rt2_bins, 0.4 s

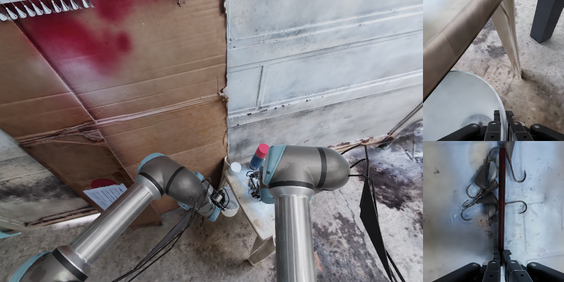R 555 -178 457, -16 -3 -99, 44 -90 -4, 7. L 506 38 366, -24 -51 -83, -85 52 -8, 10. Camera 121 -12 1663, 56 11 -82, 11 -99 -6

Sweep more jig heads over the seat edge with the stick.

0 126 133 128 128 129 137 255 128 128 128 128 128 128 255
